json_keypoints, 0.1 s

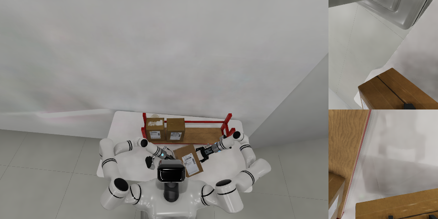R 290 -196 140, -11 66 -75, -91 -36 -19, 62. L 239 -54 132, -17 -71 -69, 80 31 -52, 0. Camera -113 19 1331, 55 2 -83, 1 -100 -1
{"right": {"points": [302.2, -274.6, 229.3, 326.9, -180.7, 147.7, 252.2, -210.7, 131.8]}, "left": {"points": [259.8, 30.3, 214.7, 247.3, -51.2, 127.0, 231.4, -57.5, 137.3]}}

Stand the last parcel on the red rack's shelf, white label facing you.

{"right": {"points": [287.5, -296.5, 235.1, 323.3, -192.5, 172.0, 248.4, -214.5, 146.6]}, "left": {"points": [272.2, 7.3, 243.9, 264.8, -71.8, 153.4, 247.2, -77.0, 161.6]}}
